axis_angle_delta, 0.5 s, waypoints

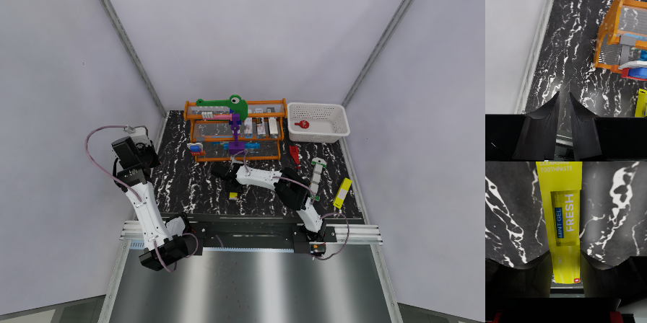R 201 81 36, 29 3 -96, -6 -100 -4, 37. L 246 402 297, 80 18 -57, 23 -97 0, 14. Camera -152 17 975, 49 2 -87, 3 -100 -1

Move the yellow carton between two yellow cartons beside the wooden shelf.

right position: 0.8 -0.6 -1.6; rotation: -0.70 -0.54 -0.47 3.2; gripper: 5.6
left position: 0.0 0.0 0.0; rotation: -0.15 -0.69 -0.71 0.1; gripper: 1.4
